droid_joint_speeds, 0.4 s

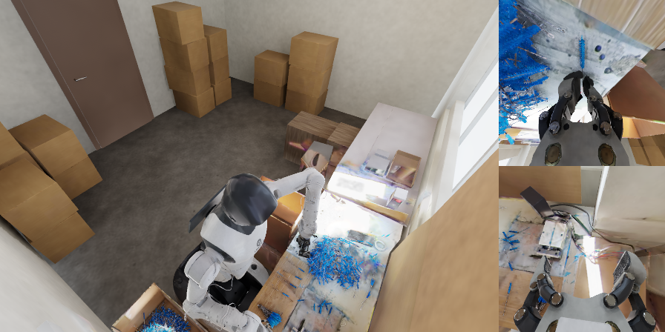R joints -89 -73 91 -126 -73 1 63, 463 -249 195, 82 12 -57, 14 -99 0, 120. L joints -26 -39 79 -111 26 -4 -24, 247 368 14, 0 1 -100, -94 -34 0, 1. Camera 426 -495 1540, -41 59 -69, 82 58 0

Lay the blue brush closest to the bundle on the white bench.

[0.00, 0.00, 0.00, 0.00, 0.00, 0.00, 0.00, 0.00, -0.04, 0.02, 0.01, -0.03, -0.02, 0.00, -0.02, 0.82]
